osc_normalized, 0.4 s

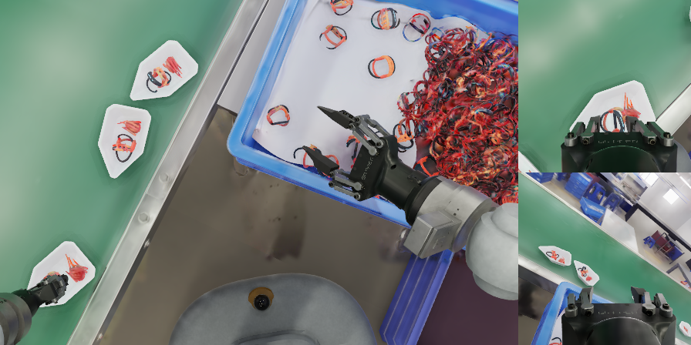R 376 -112 279, 69 58 -43, 70 -40 58, 60. L 240 346 30, 24 -8 -97, 22 -97 13, 38. Camera 205 -6 1055, 16 -3 -99, -16 -99 0

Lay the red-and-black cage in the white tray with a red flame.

[0.000, 0.000, 0.000, 0.000, 0.000, 0.000, -0.19, 0.002, -0.001, -0.012, 0.000, 0.000, 0.012, -0.05]
